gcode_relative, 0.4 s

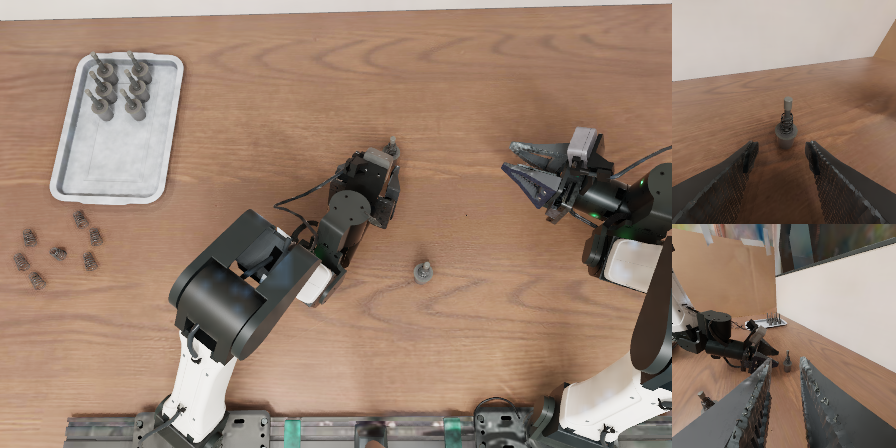R 359 -203 187, 47 88 0, 88 -47 0, 31. L 412 -23 52, 87 -40 -30, -42 -91 1, 46. Camera 24 24 895, 33 3 -94, -1 -100 -3

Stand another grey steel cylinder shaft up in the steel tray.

T1 G91 G1 X0.0 Y0.0 Z0.0 A0.0 B0.0 C0.0 S30.9
T2 G91 G1 X10.4 Y-7.0 Z-7.3 A0.0 B0.0 C0.0 S46.6
